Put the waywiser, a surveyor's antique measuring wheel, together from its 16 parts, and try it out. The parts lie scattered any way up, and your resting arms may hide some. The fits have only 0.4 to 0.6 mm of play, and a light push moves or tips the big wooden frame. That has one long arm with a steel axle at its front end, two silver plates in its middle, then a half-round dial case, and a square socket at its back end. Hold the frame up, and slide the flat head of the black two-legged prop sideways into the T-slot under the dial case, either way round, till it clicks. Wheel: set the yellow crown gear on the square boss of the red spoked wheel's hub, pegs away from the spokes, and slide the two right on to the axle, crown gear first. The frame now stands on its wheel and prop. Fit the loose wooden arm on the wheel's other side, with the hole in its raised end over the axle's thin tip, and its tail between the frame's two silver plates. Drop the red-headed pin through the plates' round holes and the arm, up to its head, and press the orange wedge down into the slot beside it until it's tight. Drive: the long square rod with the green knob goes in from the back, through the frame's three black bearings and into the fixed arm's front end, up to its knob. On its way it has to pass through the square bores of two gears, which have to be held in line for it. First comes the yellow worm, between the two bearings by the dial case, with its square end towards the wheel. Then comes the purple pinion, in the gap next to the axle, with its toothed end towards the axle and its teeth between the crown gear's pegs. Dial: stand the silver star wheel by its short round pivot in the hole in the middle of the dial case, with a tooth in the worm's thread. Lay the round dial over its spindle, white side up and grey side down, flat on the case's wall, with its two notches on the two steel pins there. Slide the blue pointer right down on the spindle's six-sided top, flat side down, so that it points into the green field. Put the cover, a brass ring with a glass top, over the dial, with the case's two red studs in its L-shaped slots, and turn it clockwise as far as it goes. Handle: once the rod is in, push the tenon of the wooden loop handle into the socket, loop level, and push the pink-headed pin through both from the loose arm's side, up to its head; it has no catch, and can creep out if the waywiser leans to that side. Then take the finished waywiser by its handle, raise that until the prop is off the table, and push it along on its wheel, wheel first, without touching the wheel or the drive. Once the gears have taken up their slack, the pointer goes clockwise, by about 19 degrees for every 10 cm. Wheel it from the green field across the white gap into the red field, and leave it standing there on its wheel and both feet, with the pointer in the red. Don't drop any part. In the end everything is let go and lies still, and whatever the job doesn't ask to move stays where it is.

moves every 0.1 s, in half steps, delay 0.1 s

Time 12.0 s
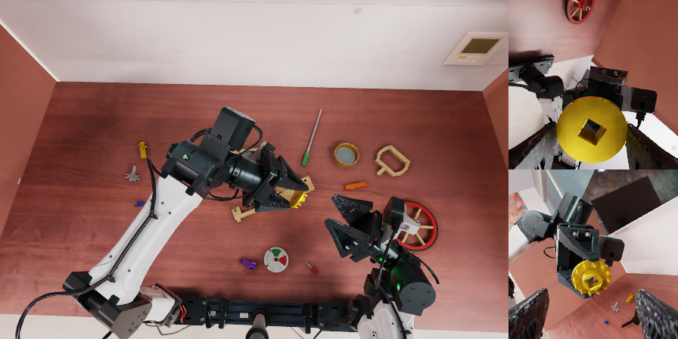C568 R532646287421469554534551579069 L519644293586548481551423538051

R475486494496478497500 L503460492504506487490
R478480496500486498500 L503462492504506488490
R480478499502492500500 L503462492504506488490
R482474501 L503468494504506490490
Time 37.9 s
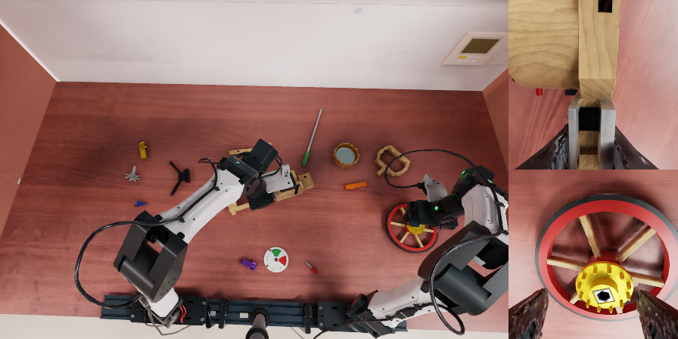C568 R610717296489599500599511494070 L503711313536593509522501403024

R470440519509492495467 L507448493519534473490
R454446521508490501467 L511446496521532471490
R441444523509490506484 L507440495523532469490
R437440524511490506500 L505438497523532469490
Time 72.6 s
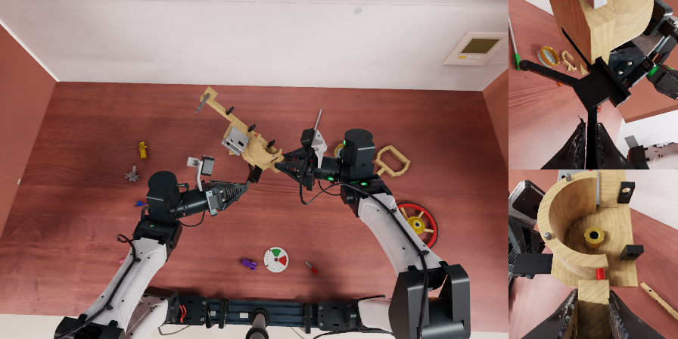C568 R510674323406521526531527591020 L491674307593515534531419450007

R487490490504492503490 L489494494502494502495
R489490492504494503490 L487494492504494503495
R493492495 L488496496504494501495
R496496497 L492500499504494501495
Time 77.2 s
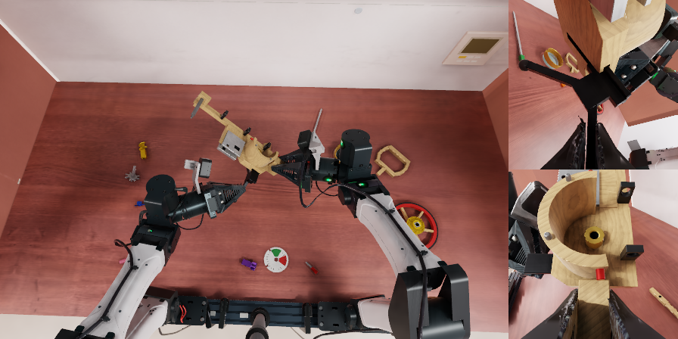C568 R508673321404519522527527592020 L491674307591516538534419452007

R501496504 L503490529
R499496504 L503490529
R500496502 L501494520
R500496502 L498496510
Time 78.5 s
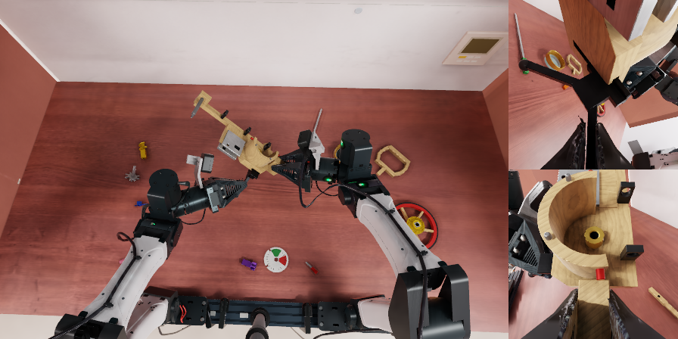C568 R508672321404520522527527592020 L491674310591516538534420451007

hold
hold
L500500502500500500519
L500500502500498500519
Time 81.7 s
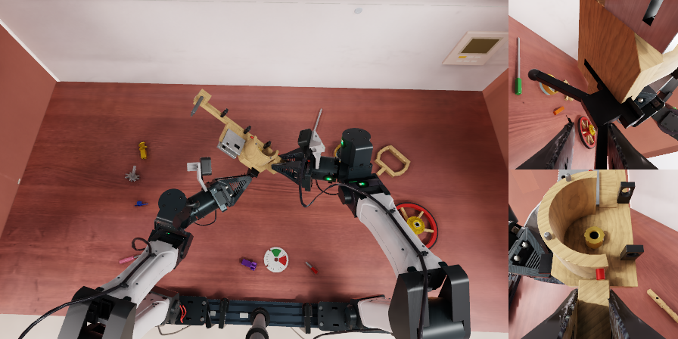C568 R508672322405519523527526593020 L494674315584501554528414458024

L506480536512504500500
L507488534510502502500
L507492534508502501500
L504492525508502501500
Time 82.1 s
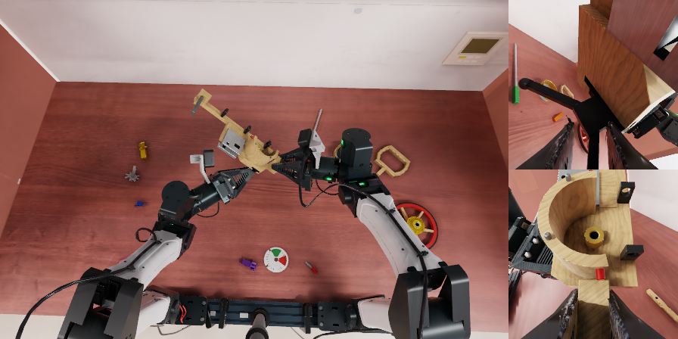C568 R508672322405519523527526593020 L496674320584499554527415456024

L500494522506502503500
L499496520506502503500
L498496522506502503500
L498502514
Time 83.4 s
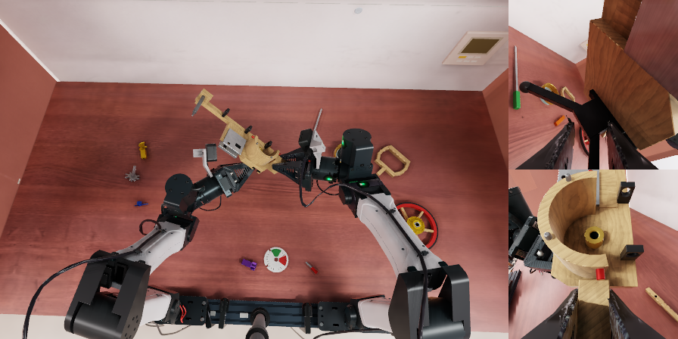C568 R508672322405520523528526592020 L496675323585499553527415455024

L498506500
R498498498 L498506500
L498506500
R498496498 L498506500
R498496498 L498506500
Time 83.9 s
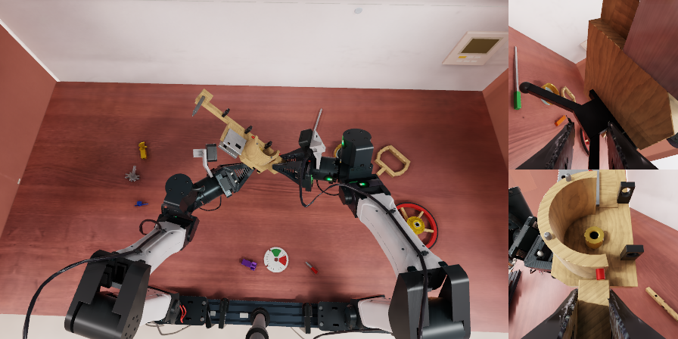C568 R508672322405520523528526592020 L496675323585499553527415455024

R498496500 L498506500
R498496500 L498504500
R498496500 L498504500
R498496500 L498504500
L498504500
R498496500
R498496500 L490506488
L480508476
L471508467498500500500
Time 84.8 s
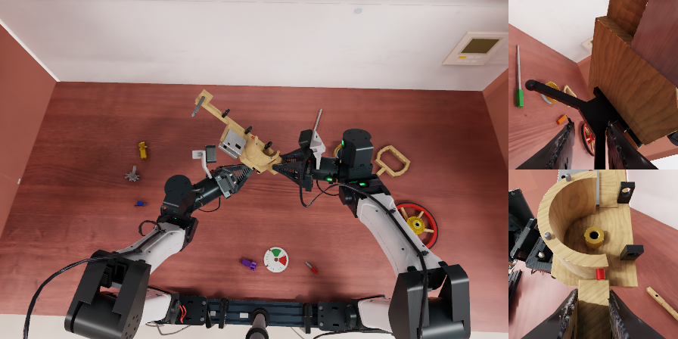C568 R508673321405520523527527592020 L495677322585500553528415456024

R502494502 L466504462
R507496509 L456506460496502499500
R510496512502506498490 L448506459
R510496512502506498490 L436504481500498502500
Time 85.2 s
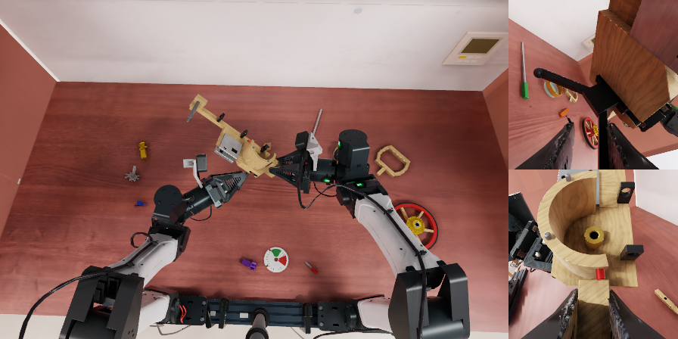C568 R507672320404519519524528593020 L487679316584501555529414458025

R508496511502506498490 L433496499505498505500
R503498509 L436480510513500506500
R501498508 L437478514517500509500
R501498508 L447472514519502507500
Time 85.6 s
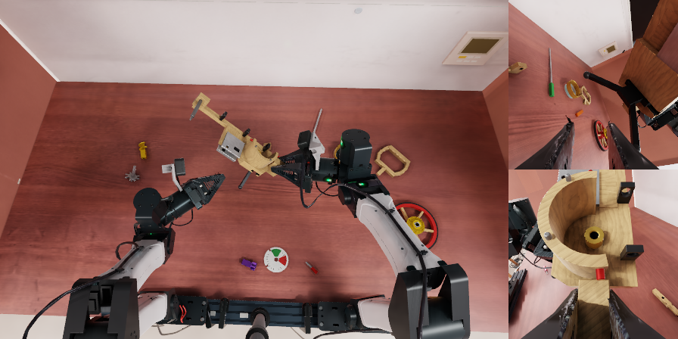C568 R507672320404519520525528593020 L473683319578505562534413464025

R498504510499510494490 L445472515517502507500
R498510512495516491490 L438470518515502507500
R496512512495518491490 L442468517517502507500
R491520503488524488490 L470464511517506507500
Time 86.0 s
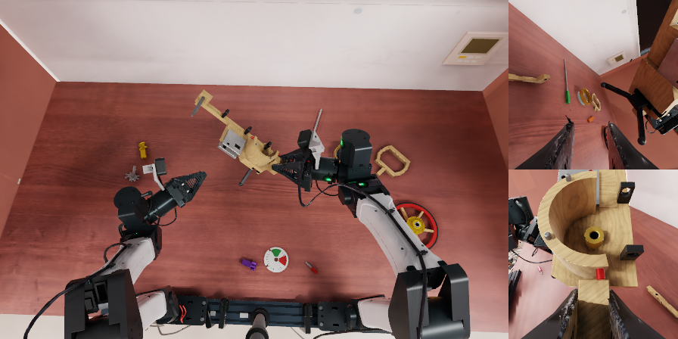C568 R508673323406522526531527591020 L461684322574506567538414466025

R487532492480530485490 L495464505515510505500
R490544488475538482490 L506462503515510505500
R496556489471544479490 L505462505515508505500
R503562496471548479490 L503462507513506504500
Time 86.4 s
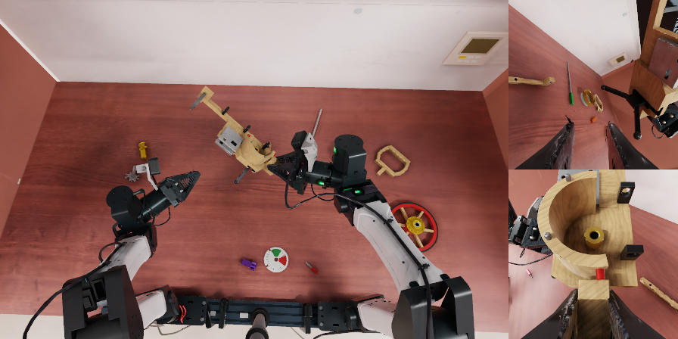C568 R505675321412531536545531584020 L460685321575507566539415464025

R506562499471550477490 L503462509514506502500
R510560500471552477490 L503468505512506502500
R512556500473552477490 L504478501508504501500
R511546506479554478490 L502486500
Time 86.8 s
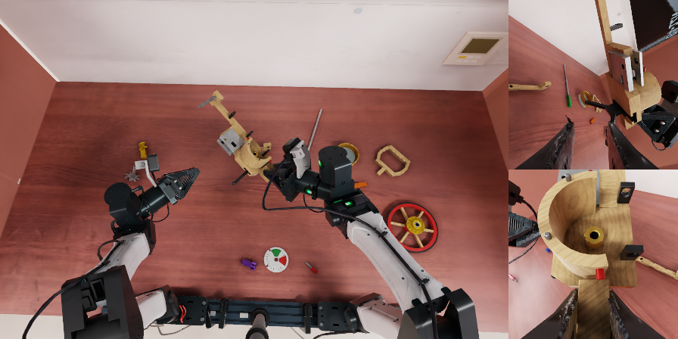C568 R503682320425545548565536567020 L460682322577505564538417460025

R510536512481554479490 L502490500
R513542510481554479490 L500492500
R516542513482554477490 L500496500
R515534517486554477490
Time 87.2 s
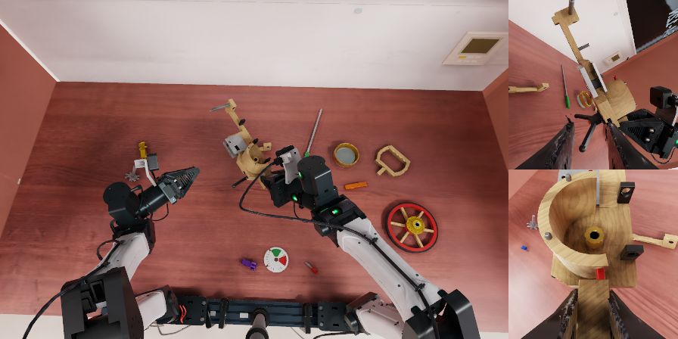C568 R502689319442560555581535547020 L460680322577504564538418458025

R513532518486556477490
R513530520486556477490
R513530518486556475490
R515528519488556476490
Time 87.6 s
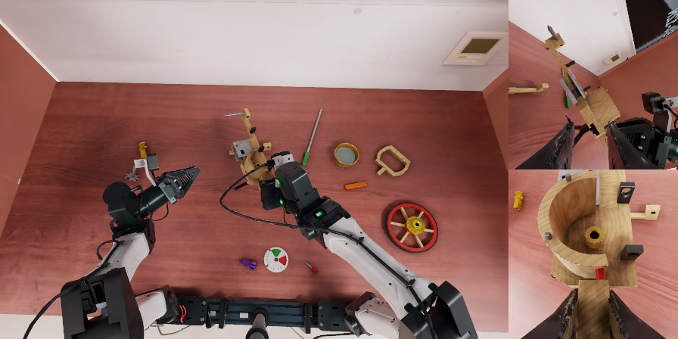C568 R502694317458571556591531529020 L460680322577504564538418458025

R513528518490556474490
R513526516492556474490
R513526516494558473490
R514526514494558473490
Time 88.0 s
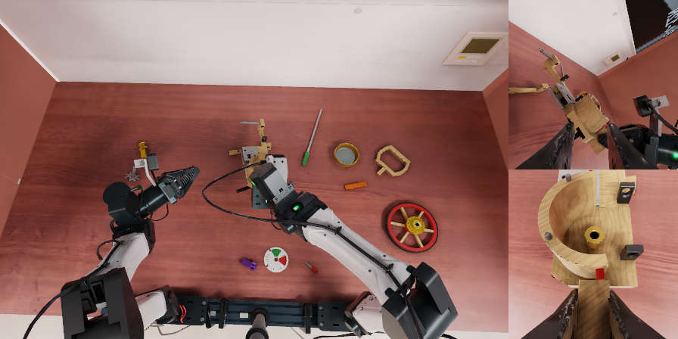C568 R500700316482583552598520502020 L460680322577504564538418458025

R515526517497556471490
R518530515499556469490
R518532513503554468490
R520522515508540475490
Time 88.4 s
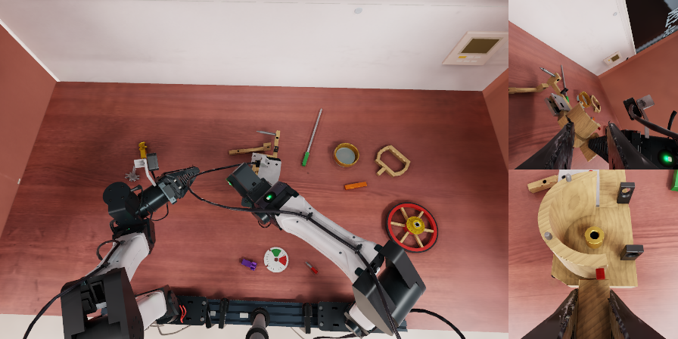C568 R500705315501589545598508481020 L460680322577504564538418458025

R522520516513530480490
R526516514513522480490
R524520512512516478490
R523518510510512477490
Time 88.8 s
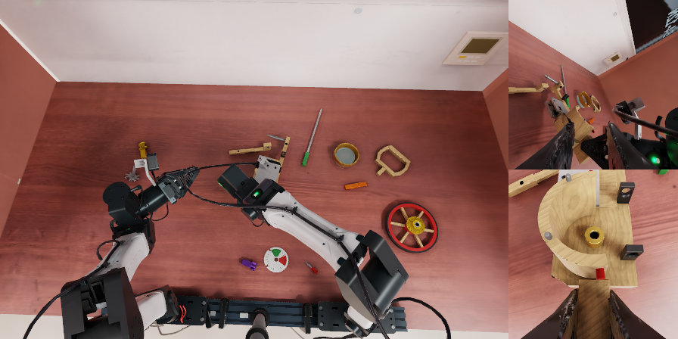C568 R499709316510590543594505468020 L460680322577504564538418458025

R523518508510508479490
R523520508509506481490
R526524504509506481490
R526530502507504481490
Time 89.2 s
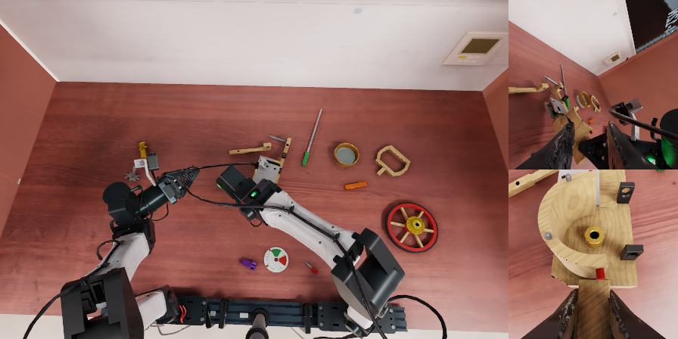C568 R499710316510589544594506466020 L460680322577504564538418458025

R531536497506504479490
R534536493504504476490
R536534494504504476490
R533532495504504476490
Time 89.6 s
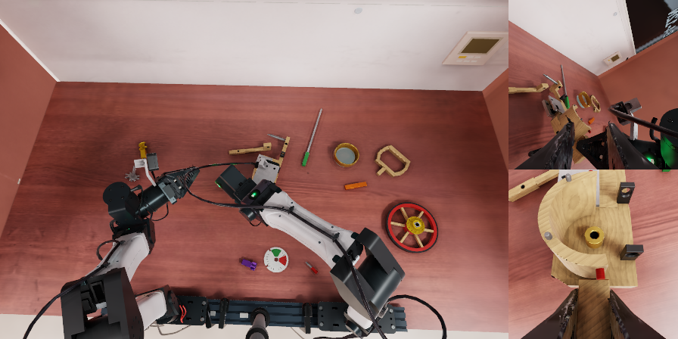C568 R498710317508589545594508466020 L460680322577504564538418458025

R534532493504504476490
R534532493504504476490
R534532493504504476490
R533528495502504478490
R529520499501504484490
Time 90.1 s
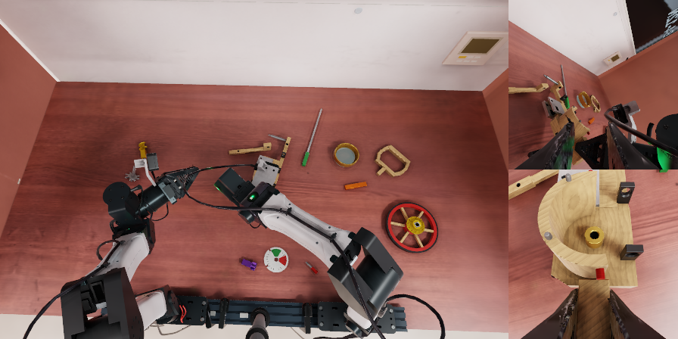C568 R499712316513588546594504466020 L460680322577504564538418458025

R522514500500504488490
R514508498499502494490
R511504498
R507504497
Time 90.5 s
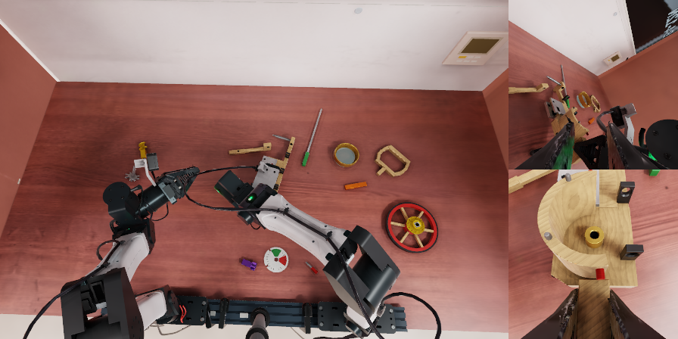C568 R501714316516587547594501465020 L460680322577504564538418458025

R507504497
R504504499
R504504499
R504502499
R504502499
R502502498
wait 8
R500500500
R500500500500500500520
R500500500500500500520
R496498501502500502516
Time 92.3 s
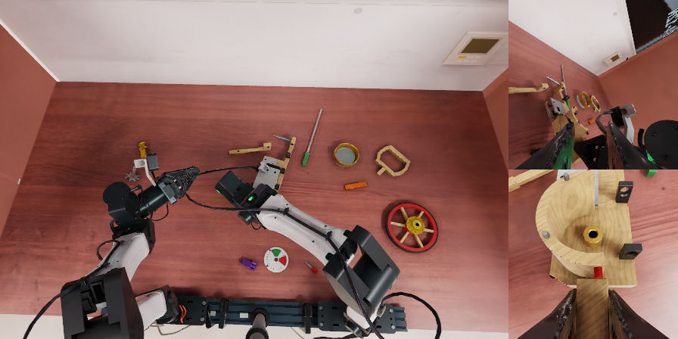C568 R504715315519587545594497465038 L460680322577504564538418458025

R485490508505498507500
R485488508505498505500
R487490508503498505500
R483474507505498507500
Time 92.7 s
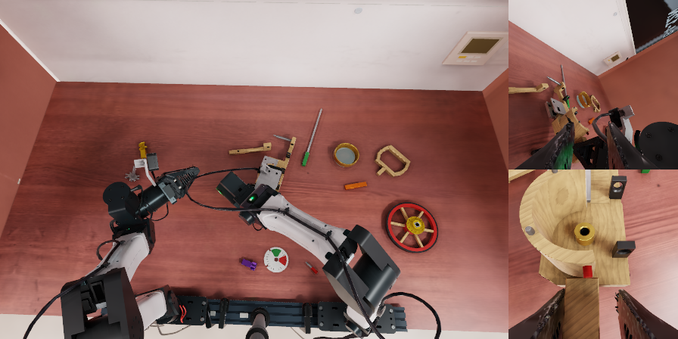C568 R503715315519587545594498465038 L460680322577504564538418458025

R480456509509498510500
R476434500509500510500
R473412490509500510500
R469394481510500512500 L520496501501496504521
R467386476513500516500 L540492503501492506521
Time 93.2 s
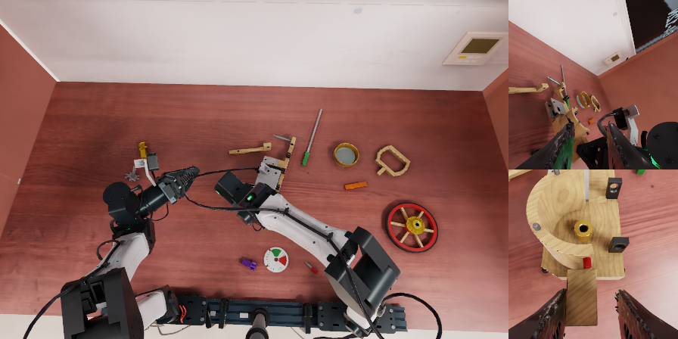C568 R503710313521588544594495466038 L461680322577504564538417460035

R497412483506504513500 L561498500497488516511
R530440489497506508500 L567512497494484523500
R527462496497506506500 L540512503501484520500
R539474507495506507493 L523510506506482523500
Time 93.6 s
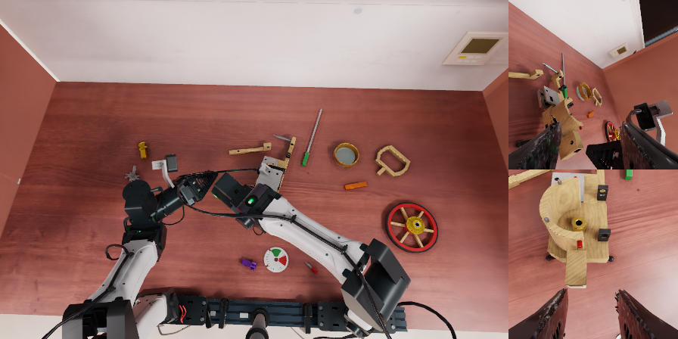C568 R506702310522588542593494464038 L474681319576513563544418464045

R555482509491506507493 L520524501500482526500
R575488510487506506500 L532526491499484530500
R585496502483504503500 L530524491503486533500
R582500493481502503500 L523526494504486535500
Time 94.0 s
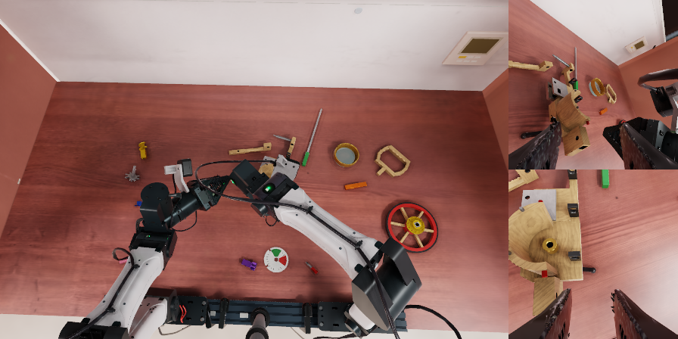C568 R517702314524590537590493458032 L480686317570526566556422471045

R581502489481500505500 L521526495504486537500
R578502484483500507500 L519526497504488537500
R578502481482500509500 L517526497506490539500
R574502480482500509500 L514530498506490539500
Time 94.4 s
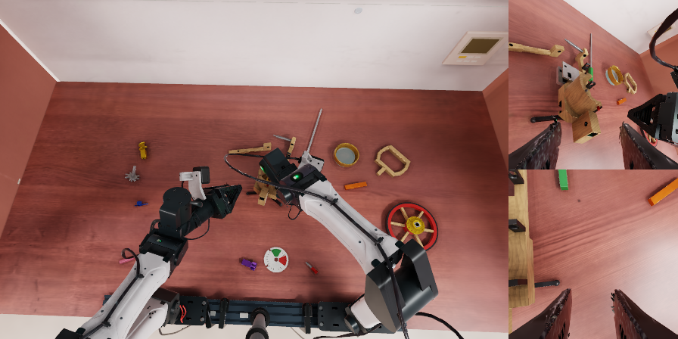C568 R532705313527593526588488454032 L485692313563541566570433475045

R545498483488498510500 L506518503507492530500
R543500483488496510500 L505516505508492528500
R554502481488498512500 L510522502505494531500
R572504482486502514500 L517530495504498537500
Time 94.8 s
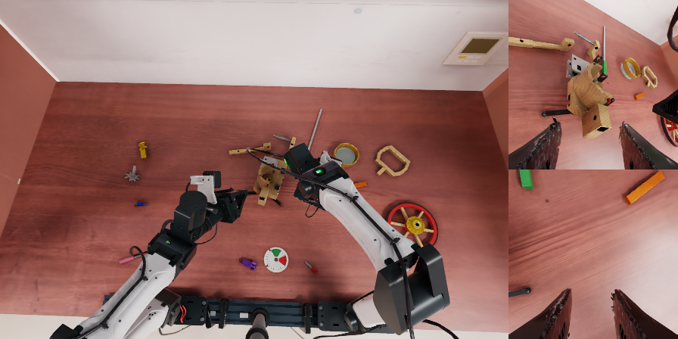C568 R543707312526595518587486453032 L489695311556548567579444475045

R573506488486502514500 L517530495506498539500
R568510493487500516500 L517528497509498542500
R564516494487498516500 L517524497512496540500
R564510505491498519500 L515520496514496541500
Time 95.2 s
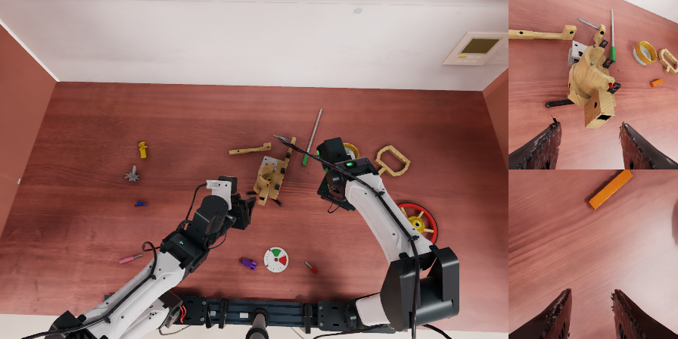C568 R558709311523597509584485448032 L494699308548557567587460472045

R562504514495498519500 L513518494514498541500
R562502520497496520500 L511516496515498541500
R561502522499496520500 L513514496518498539500
R563500525501496520500 L511514496518500539500
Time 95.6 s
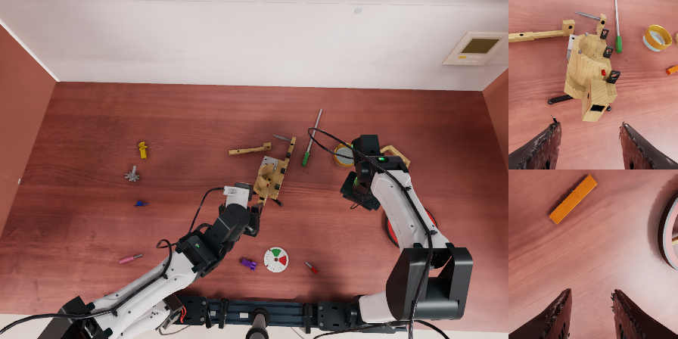C568 R570710311517598503582487445032 L497701305540560569592475468045

R565500523503496521500 L511514494518500539500
R566502517505496519500 L509518510515498533500
R567500513507496519500 L508524526512498526500
R569500511507496519500 L507530534511498522500
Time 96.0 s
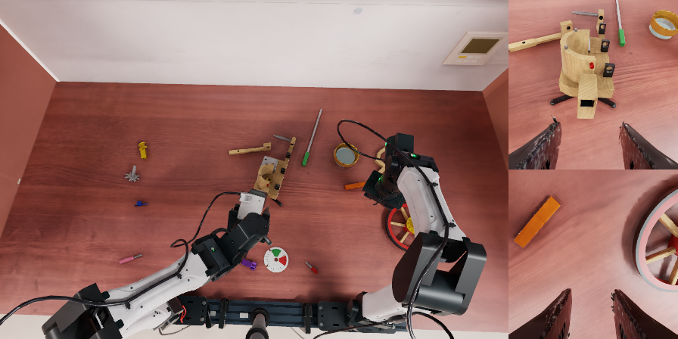C568 R586713310510599500581492441032 L500704305531561573594494466045

R565504509509496518500 L504522525508500515500
R558506506509494518500 L500514514504500513500
R546506504510494516500 L499506508503500509500
R537504508510494514500 L501504508503500507500
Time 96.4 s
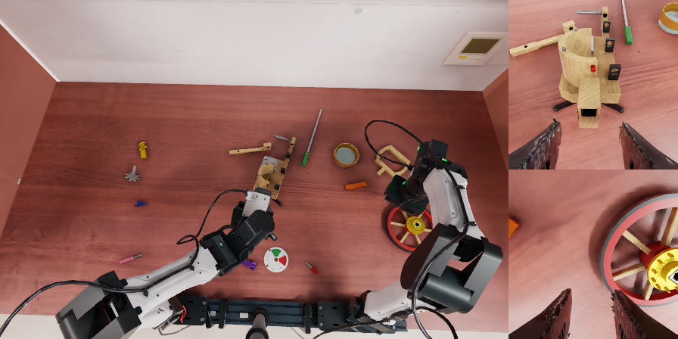C568 R598715307504600499579496439032 L502706307528561574594499465045

R519496517511494510500 L499508506503500507500
R505502521509494508500 L497508504501500506500
R496508522509494506500 L497506504
R495512517507496505500
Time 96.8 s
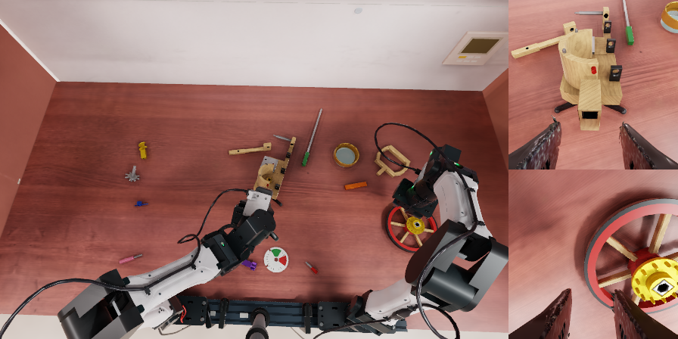C568 R601717307502600499580498440032 L501707307527561574594501465045

R492516509503498507500
R489520502501498506500
R488522500501498506500
R487524496499498508500
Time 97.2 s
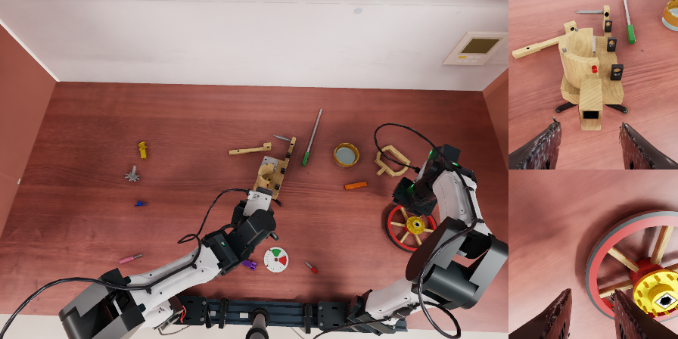C568 R601719308503600501580499440032 L501707308527561574594502465045

R487524496499498508500
R488518498499498506500
R488512500501498506500
R490508500501498506500
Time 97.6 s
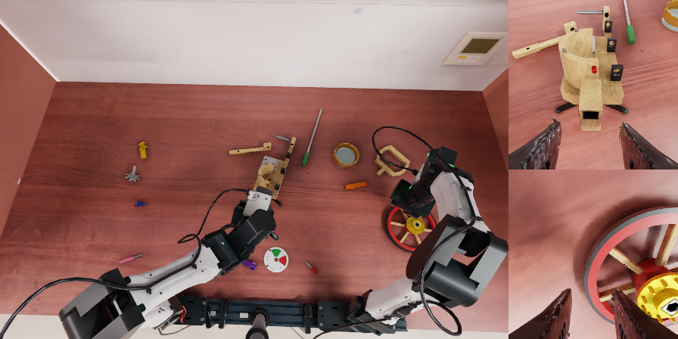C568 R601721308502600500580498440032 L501707308527561574594502465045

R488506500501498506500
R488506500501498506500
R488506500501498506500
R490506500501498506500
R491504503
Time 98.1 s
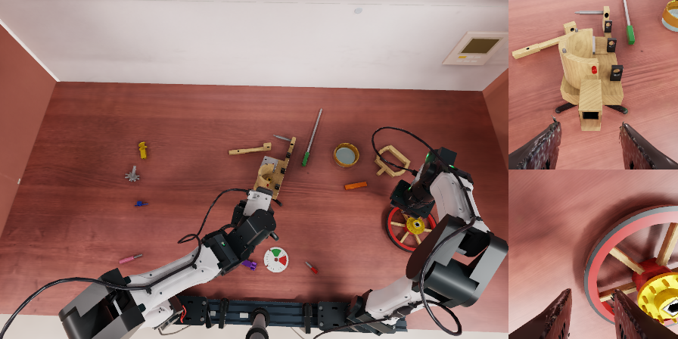C568 R601722307501600500580499441032 L501707308527561575594502465045

R493502503
R496502501
hold
hold
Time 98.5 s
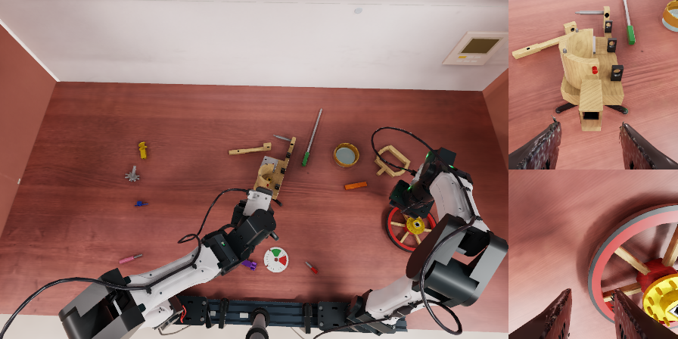C568 R600722307499600500581501441032 L501707308527561575594502465045

hold
hold
R502516500500514498500 L502512511498500498500
R504530501500524498500 L505524521497498495500
R501528496498524500500 L504528515
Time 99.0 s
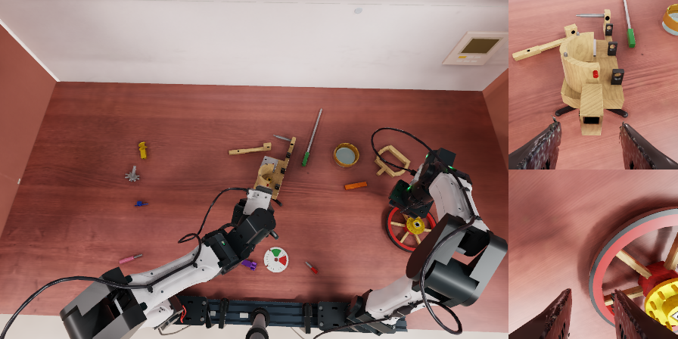C568 R600723308500600502580501440032 L501707309526560575594501466045

R497526495496518499500 L508526511
R496522501498514500500 L512518512
R496522501498510500500 L512516514498504498500
R494518499498508500500 L509514508
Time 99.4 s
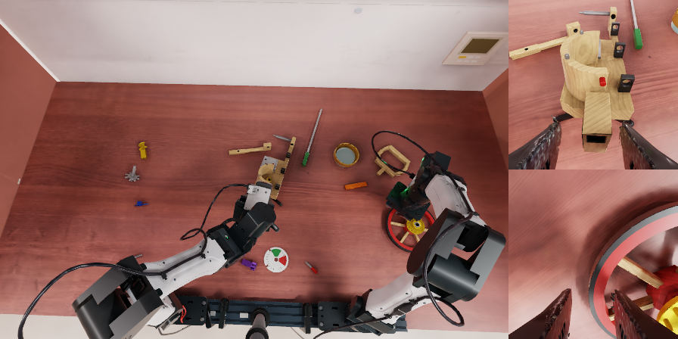C568 R600728308500600501575501434032 L502711313526560576595499468045

R496514499500506500500 L509512506
R498512500 L509512506500506502500
R500514500 L511514508
R500516498 L509516508
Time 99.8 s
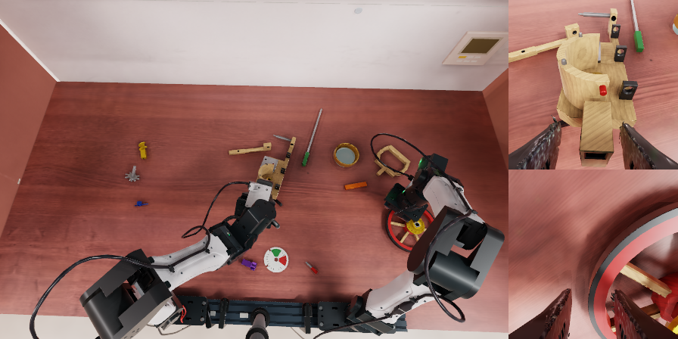C568 R600731308500600501574501433032 L503712316526559576595499468045

R500516498 L509514508499504504500
R498510498 L508510501
L506506499
L503504496
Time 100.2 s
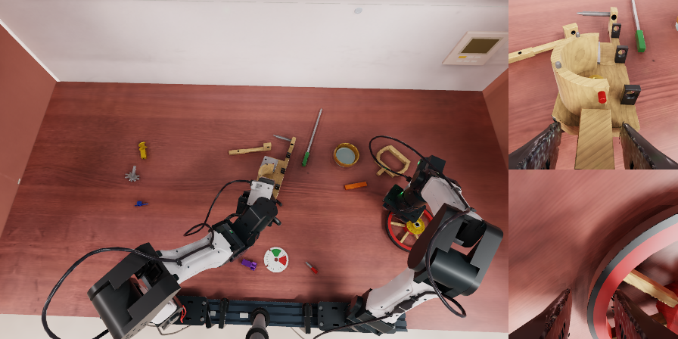C568 R600733308500600501574501433032 L504714317526560576595500468045

L503502496
L503504496
L503504496
L503504496
L503504496
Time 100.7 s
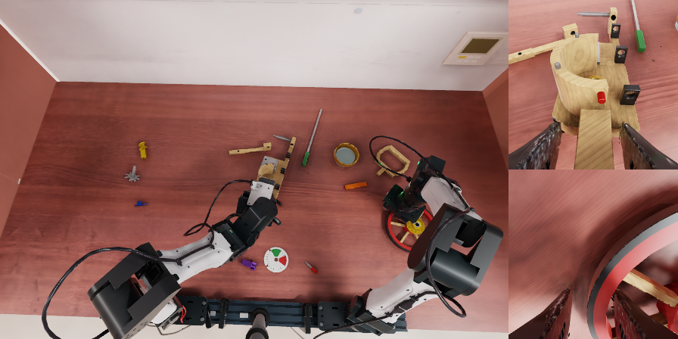C568 R600733308500600501573501432032 L504714317526560576595501468045

L503502496
L503502496
L503502496
hold
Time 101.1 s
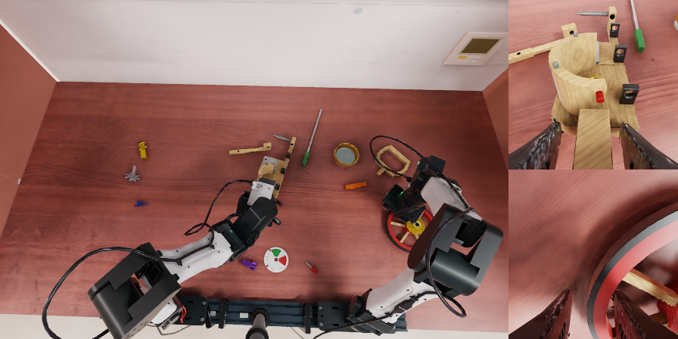C568 R600733308500600501573501432032 L504714317526560576594501467045

hold
R502500500500500500467 L500502498498500500460
R502500500500500500467 L498502498498500500460
R502498500500498500486 L500502500500500500478
R500498500498498500486 L498502498498500500481
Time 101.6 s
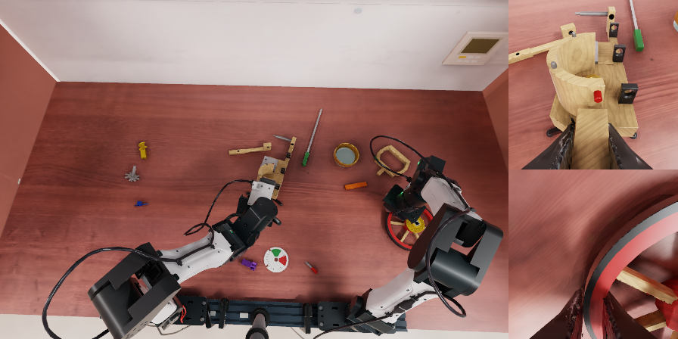C568 R600733308499600501573501431014 L504714317526560576594501467020

R500498500498498500486 L498502498498500500481
L498502498498500500481
hold
hold
R502498502
R502498502
R502498502
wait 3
